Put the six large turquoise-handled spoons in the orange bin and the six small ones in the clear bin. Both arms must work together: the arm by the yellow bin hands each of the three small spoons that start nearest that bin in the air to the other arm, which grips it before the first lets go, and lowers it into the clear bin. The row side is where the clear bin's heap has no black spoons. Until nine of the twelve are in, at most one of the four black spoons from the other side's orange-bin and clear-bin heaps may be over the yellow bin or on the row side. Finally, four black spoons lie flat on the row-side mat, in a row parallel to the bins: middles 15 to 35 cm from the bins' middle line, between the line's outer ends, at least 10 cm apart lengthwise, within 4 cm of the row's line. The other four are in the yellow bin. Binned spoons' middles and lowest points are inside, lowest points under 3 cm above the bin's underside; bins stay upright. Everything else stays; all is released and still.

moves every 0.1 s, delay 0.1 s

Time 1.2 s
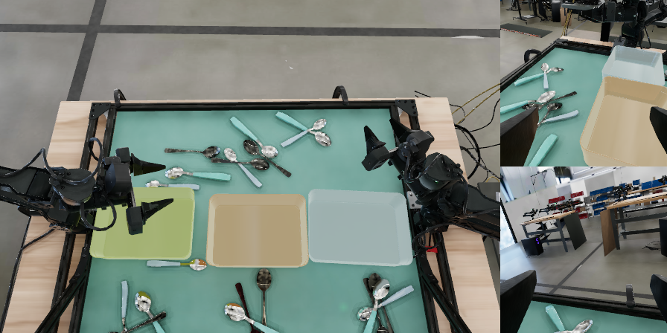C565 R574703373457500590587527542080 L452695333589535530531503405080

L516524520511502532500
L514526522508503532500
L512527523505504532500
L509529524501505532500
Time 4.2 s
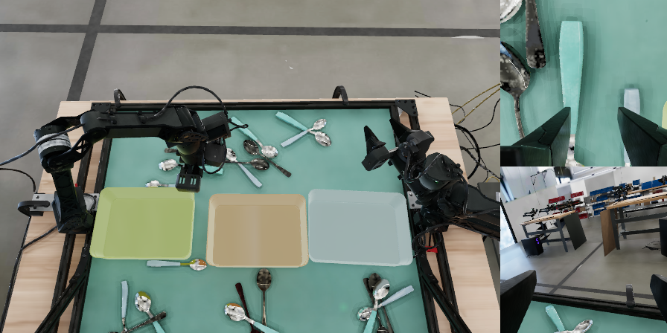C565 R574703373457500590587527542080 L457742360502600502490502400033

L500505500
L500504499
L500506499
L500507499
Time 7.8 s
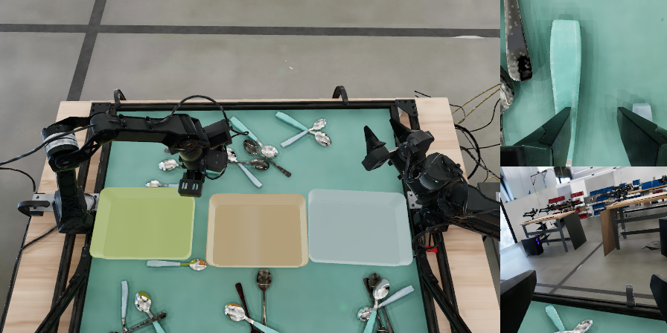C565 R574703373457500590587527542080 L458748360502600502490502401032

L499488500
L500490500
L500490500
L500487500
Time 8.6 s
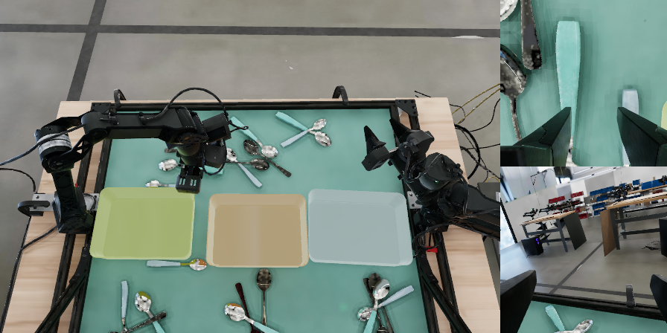C565 R574703373457500590587527542080 L458740360503600502490502401032

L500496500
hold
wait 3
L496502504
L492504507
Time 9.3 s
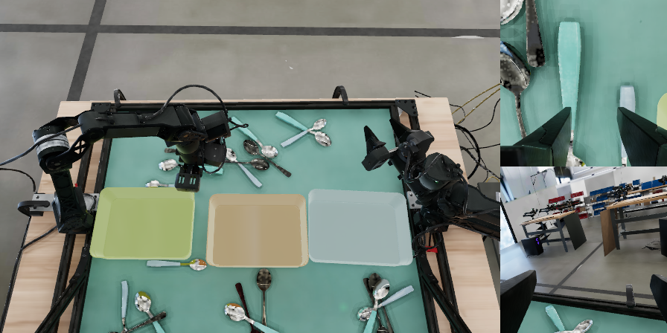C565 R574703373457500590587527542080 L457739360502600502490502401032

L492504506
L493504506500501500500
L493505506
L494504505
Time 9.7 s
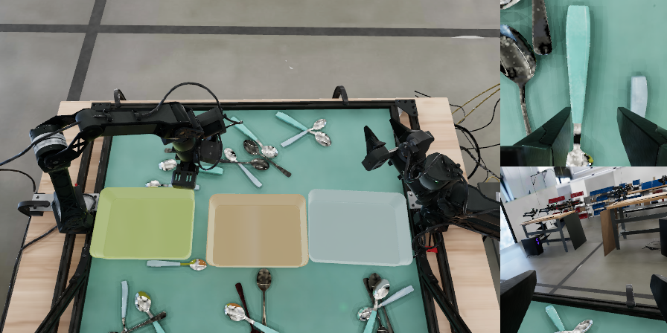C565 R574703373457500590587527542080 L454741363502600502489502401032

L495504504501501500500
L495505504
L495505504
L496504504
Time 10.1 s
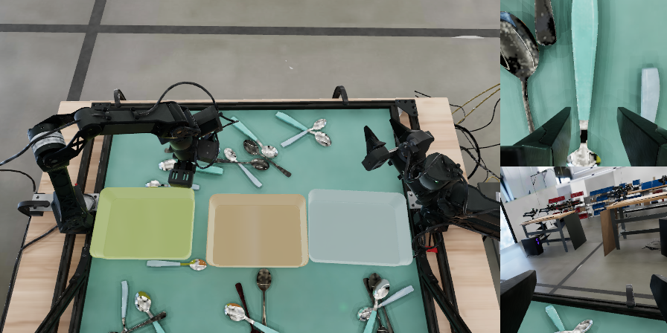C565 R574703373457500590587527542080 L452743365503600502488502401032

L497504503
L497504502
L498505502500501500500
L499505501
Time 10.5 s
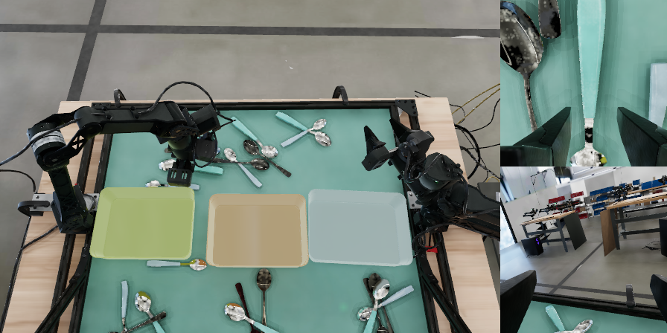C565 R574703373457500590587527542080 L451744366503600502488503401032

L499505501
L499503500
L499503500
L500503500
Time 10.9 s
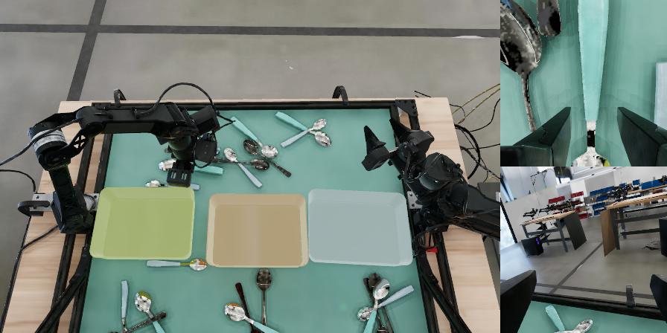C565 R574703373457500590587527542080 L451746366503600502487503401032

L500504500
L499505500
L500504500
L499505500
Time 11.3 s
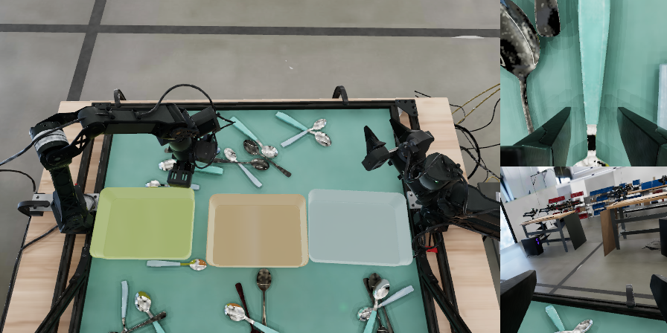C565 R574703373457500590587527542080 L451747366503600502487503401032

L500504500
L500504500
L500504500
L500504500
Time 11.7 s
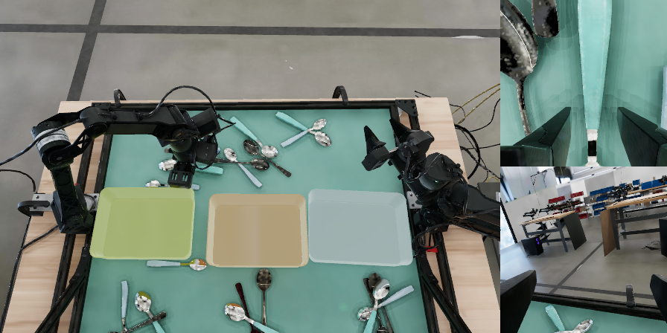C565 R574703373457500590587527542080 L451749366503600502487503401032

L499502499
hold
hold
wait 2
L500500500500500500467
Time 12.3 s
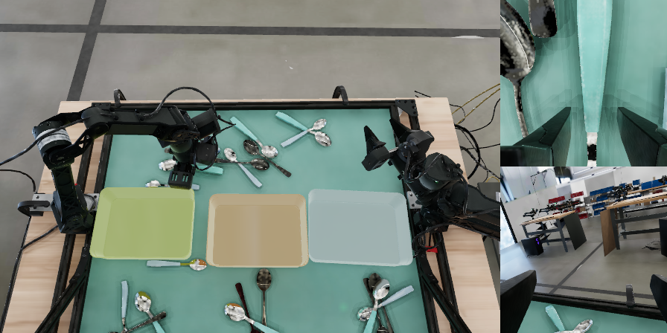C565 R574703373457500590587527542080 L451749366503600502487502401032

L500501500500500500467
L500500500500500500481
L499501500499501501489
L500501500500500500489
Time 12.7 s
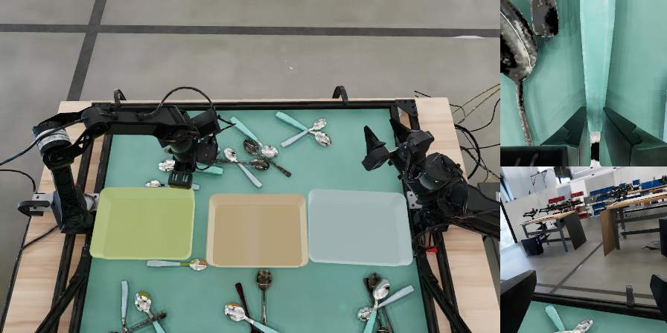C565 R574703373457500590587527542080 L451749366503600502487503401011

L500500500500500500489
L499495500
L500489500
L501485500
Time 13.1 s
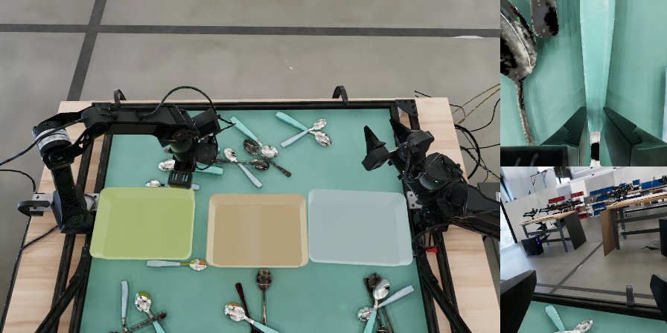C565 R574703373457500590587527542080 L451748366502600502487502401011

L500485500
L500486501
L500486501
L500485500
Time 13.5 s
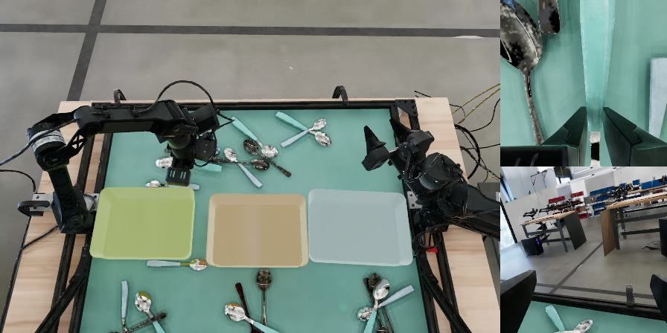C565 R574703373457500590587527542080 L451742366502600502487502401011

L500485500
L501491500
L501496501
hold
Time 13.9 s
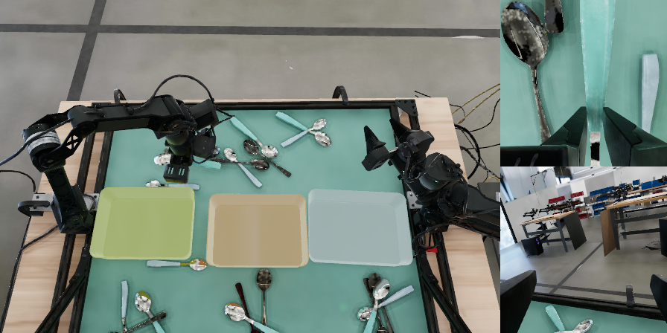C565 R574703373457500590587527542080 L451738366502600502487502401011

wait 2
L503499500
L511496497
L522493492500499500490
L532490486500498500490
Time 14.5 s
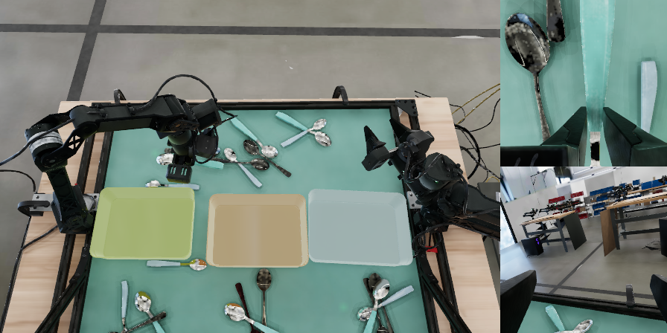C565 R574703373457500590587527542080 L455737365502600502487502401011

L539489481500497500490
L544487474500497499490
L547487468499497499490
L546488461499497500490
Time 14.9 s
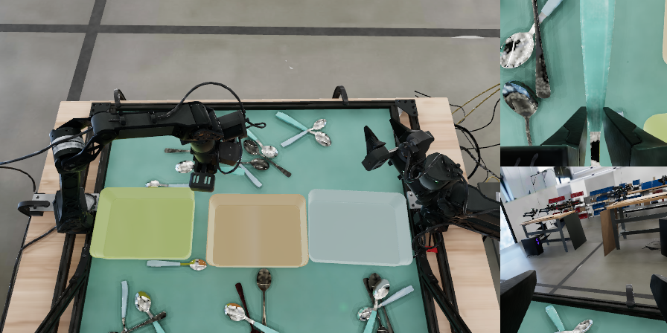C565 R574703373457500590587527542080 L472732355503600502491502400011

L543489455500496500490
L539490451500496500490
L533492450499497500490
L527493451499498500490
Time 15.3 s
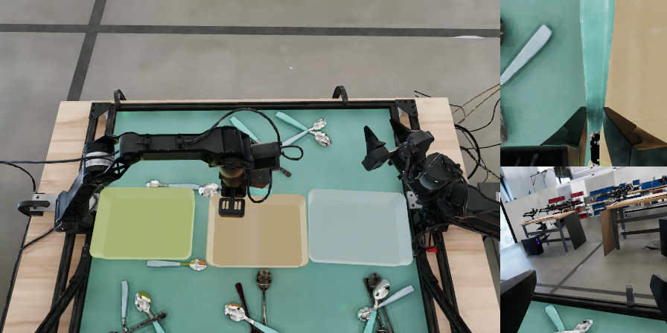C565 R574703373457500590587527542080 L488729335503600502496502400011

L521495455500497500490
L515496460
L509498470
L505499483
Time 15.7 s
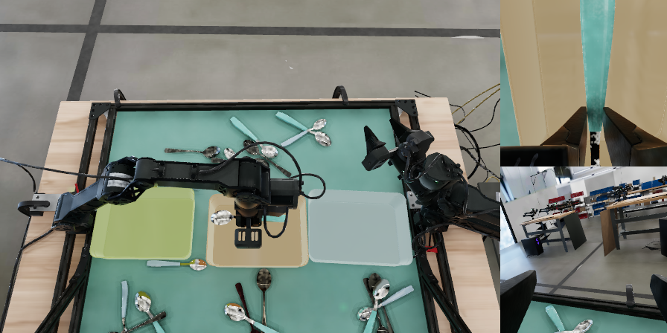C565 R574703373457500590587527542080 L495727319503600502498502400011

L502499494
hold
hold
hold
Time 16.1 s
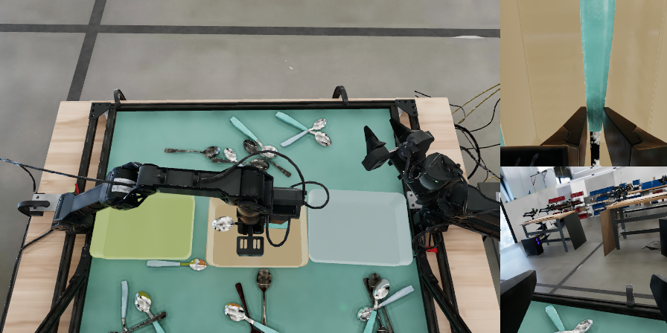C565 R574703373457500590587527542080 L495727317503600502498502400011

hold
L504513500
L512541500
L516564500
L512556500
L506526499
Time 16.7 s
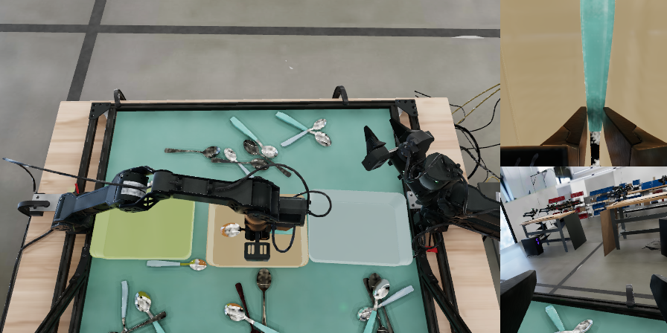C565 R574703373457500590587527542080 L500747317503600502498502400011

L502504500
hold
hold
hold
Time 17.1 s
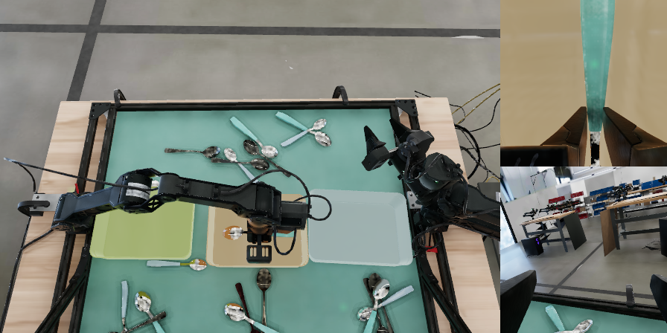C565 R574703373457500590587527542080 L500748317502600502498502400011

L500499500500499500517
L500500500500499500517
L500500500500500500514
hold
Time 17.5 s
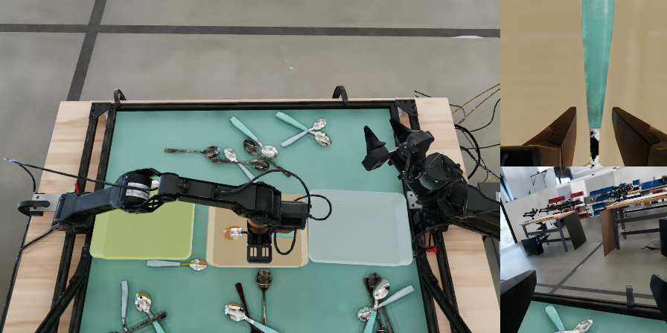C565 R574703373457500590587527542080 L500748317502600502499502400026

hold
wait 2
L500494500
L500488500
L499484500
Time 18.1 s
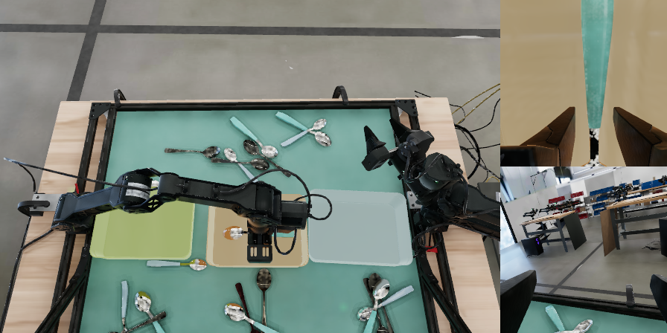C565 R574703373457500590587527542080 L500746317503600502499502400027

L499485500
L498485500499496500500
L497485500499492500500
L498491500500493500500
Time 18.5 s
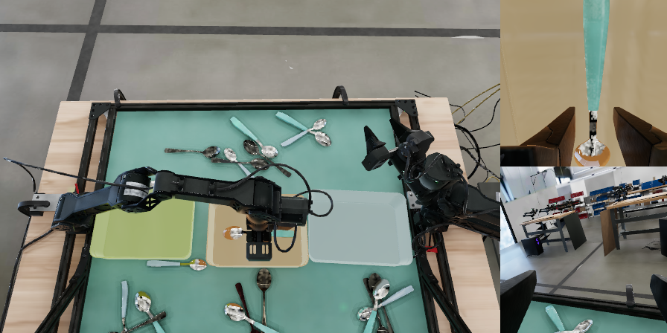C565 R574703373457500590587527542080 L499740318502600502504502400027

L498491499500494500500
L497489500500492500500
L497491500500494500500
L497491500500494500500
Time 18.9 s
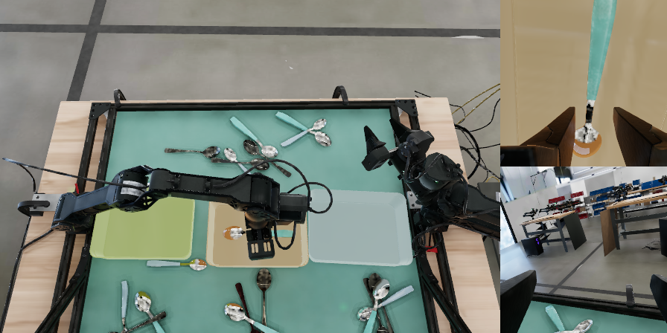C565 R574703373457500590587527542080 L498736317502600502514502401027

L497488500499492500500
L498491499499494500500
L498491499500494500500
L496489500500493500500
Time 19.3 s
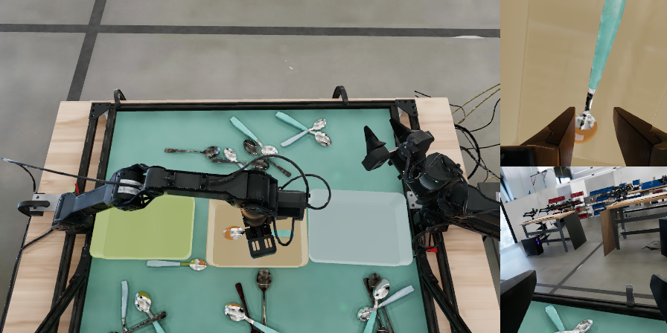C565 R574703373457500590587527542080 L497732318502600502521502402027

L497491500500494500500
L499496500
hold
hold
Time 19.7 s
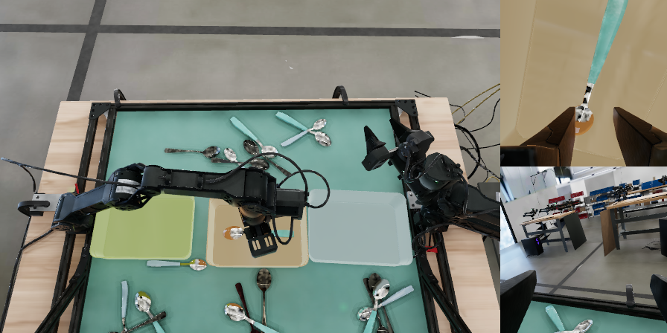C565 R574703373457500590587527542080 L496730317502600502528502404027

hold
L499501495
L495500483
L488499466499499500500
L480499450499497499500
L471500438499496500500
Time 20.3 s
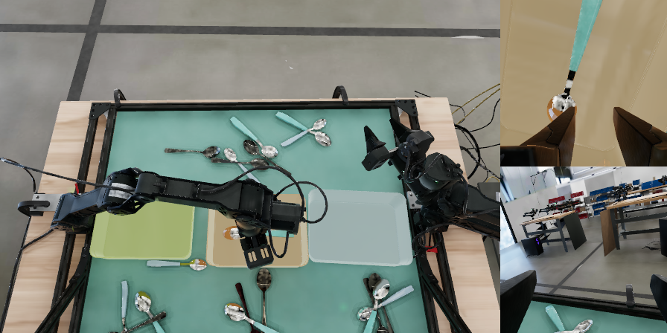C565 R574703373457500590587527542080 L492730306502600502528502404027

L461501432499496500500
L451502432499497500500
L441504435499496500500
L434505441499496500500
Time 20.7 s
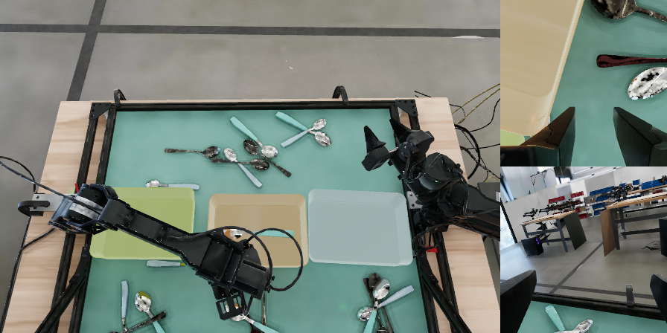C565 R574703373457500590587527542080 L473730279503600502533501406027

L430507450499496501500
L430508460500496501500
L433509471500495501500
L439509480499496500500
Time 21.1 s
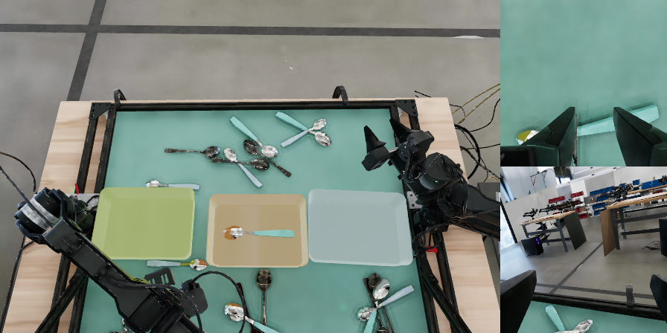C565 R574703373457500590587527542080 L445733262502600502538501408027

L449509488499497500500
L462507494
L478504497
L492501499
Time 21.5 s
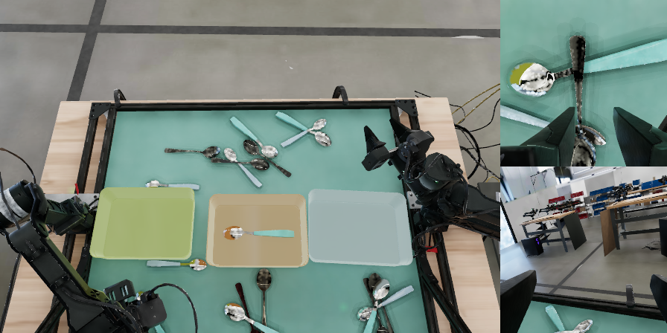C565 R574703373457500590587527542080 L429736258502600501541500409027

hold
hold
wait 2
L499505502
L499510504
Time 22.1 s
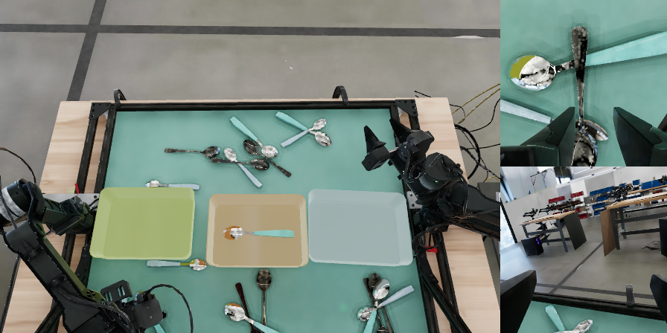C565 R574703373457500590587527542080 L428736259503600501541500409027

L499509503
L499509502
L499509503
L499509503
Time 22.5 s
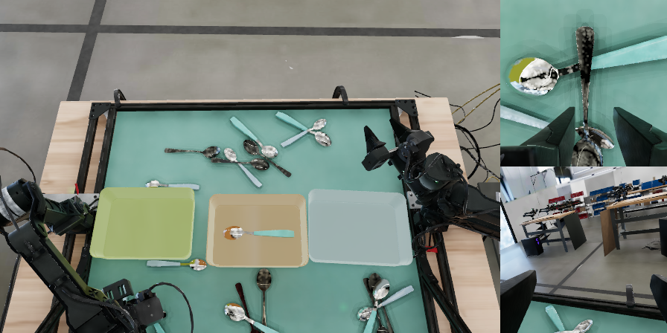C565 R574703373457500590587527542080 L428740260503600501541500409027

L500508502
L500508501500499500500
L500507501
L500505501
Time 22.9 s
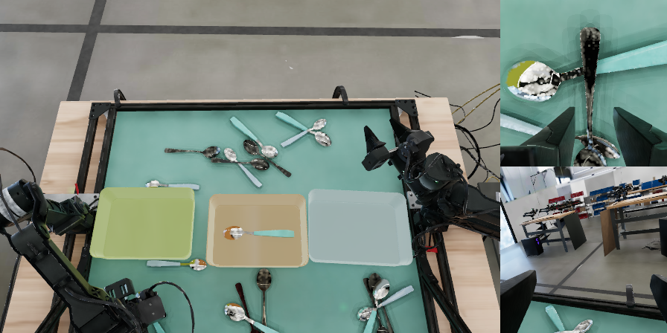C565 R574703373457500590587527542080 L428743260503600501541500409027

L500505501
L500506501
L499506500
L499505501
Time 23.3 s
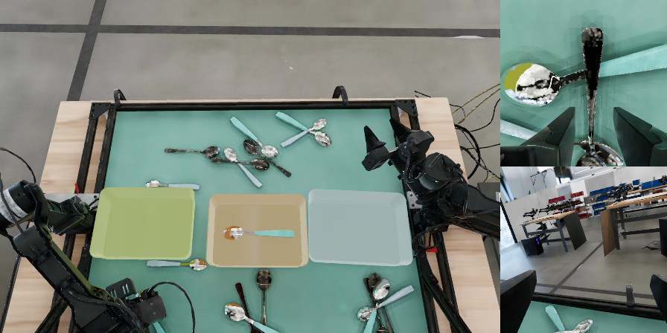C565 R574703373457500590587527542080 L428745261503600501542500409027

L500503500
L500503500
L500504500
L500504500
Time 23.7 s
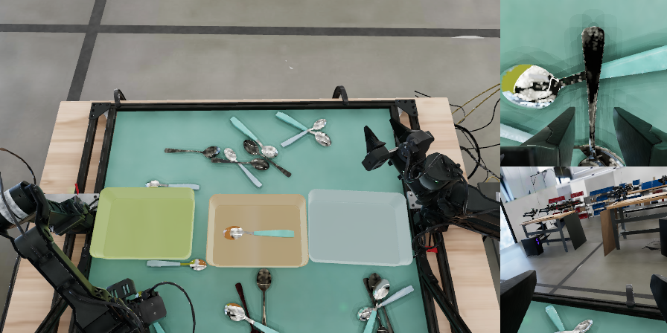C565 R574703373457500590587527542080 L428746261503600501542500409027

L500504500
L500504500
L500504500
L500505500
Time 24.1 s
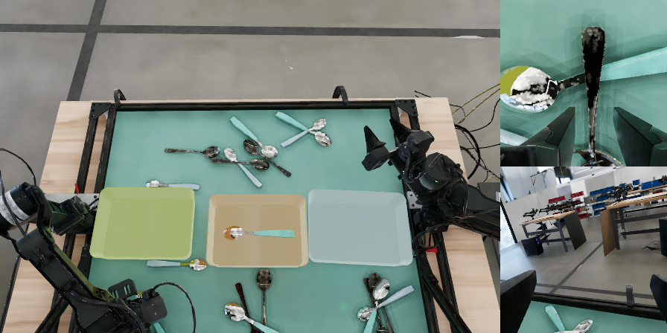C565 R574703373457500590587527542080 L428748261503600501542500409027

L500505500
L500504500
L500504500
hold
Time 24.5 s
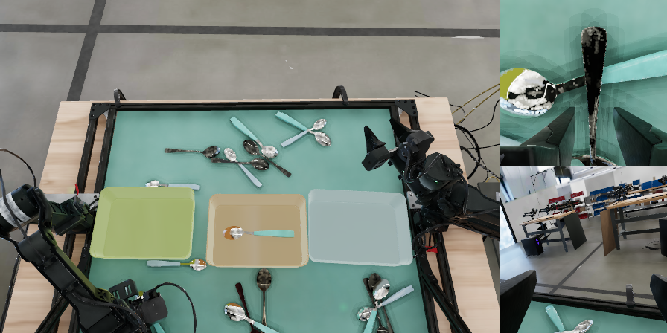C565 R574703373457500590587527542080 L428749260503600501542500409027

hold
hold
hold
L500500501500500501473
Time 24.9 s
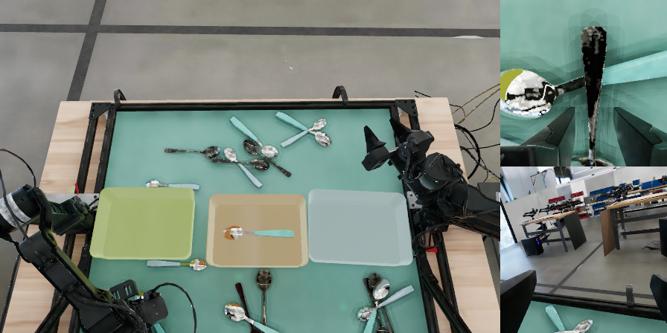C565 R574703373457500590587527542080 L428749260503600501542500409027

L500500500500500500473
L500499499500500500485
L500500500500500500493
L500500500500500500493
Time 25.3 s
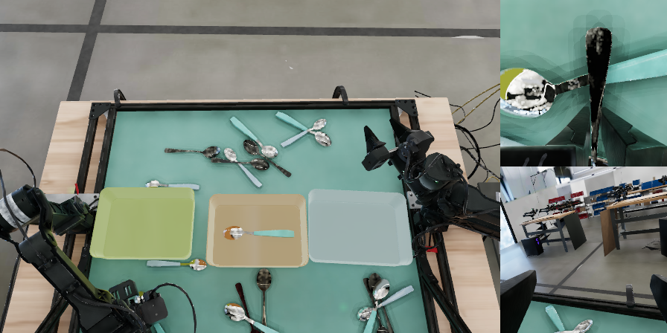C565 R574703373457500590587527542080 L428749261502600501542500409007

L499500501500500500493
L500494500
L500489500
L500485500
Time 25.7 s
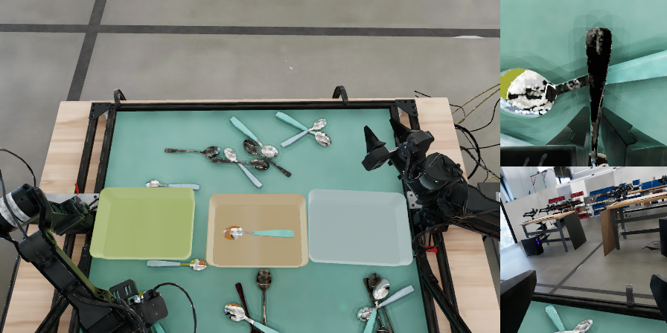C565 R574703373457500590587527542080 L428748260503600501542499409007

L500485500
L500486500
L500486500
L500485500500507500493
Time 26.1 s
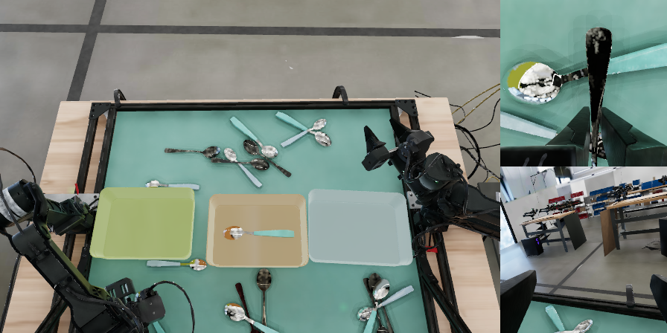C565 R574703373457500590587527542080 L428742261502600501542500409007

L500485500501515500493
L500485500500519500493
L500486500500519499493
L499486500500519499493
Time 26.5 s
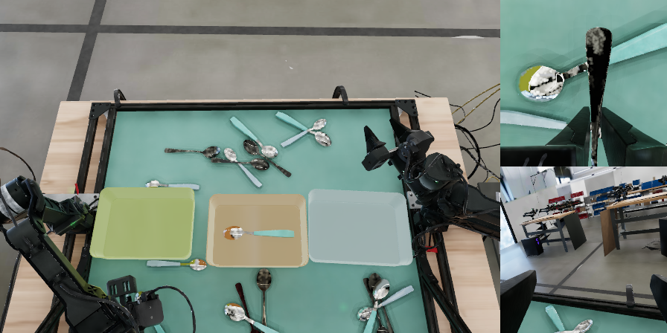C565 R574703373457500590587527542080 L428736261503600501521500402007

L499486500500519499493
L500491500500511500493
L500497500500504500493
hold
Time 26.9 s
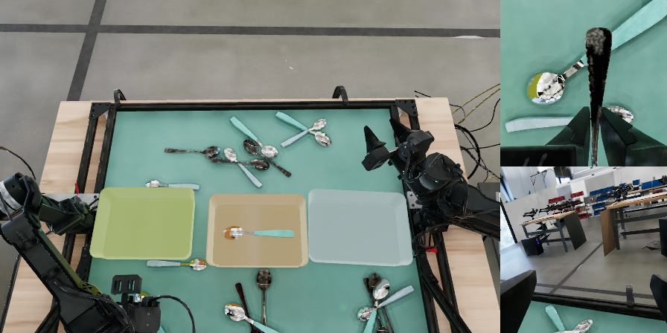C565 R574703373457500590587527542080 L428733261503600501504500400007

hold
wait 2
L502499504
L508498515
L515497531
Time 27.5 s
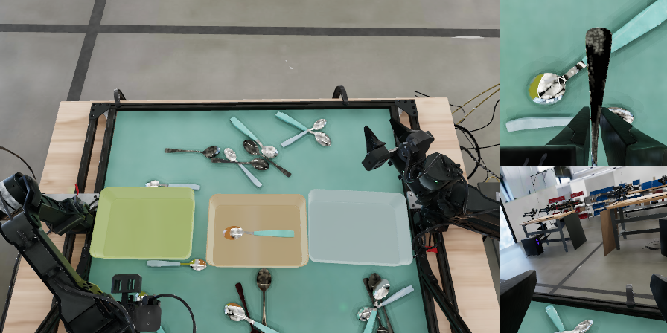C565 R574703373457500590587527542080 L429732263503600500504500400007

L518496546501501500493
L518496556
L513497563501502499493
L507498567
